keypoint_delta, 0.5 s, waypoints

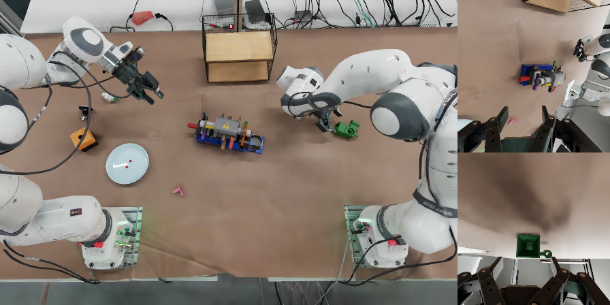R 457 999 480, 77 53 -35, 40 2 92, 83. L -293 832 511, 62 69 -37, 75 -66 2, 60. Camera 1055, -2 94 33, 100 2 0

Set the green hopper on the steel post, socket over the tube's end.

R517512491501504507497501499 L500500500503498500496503500
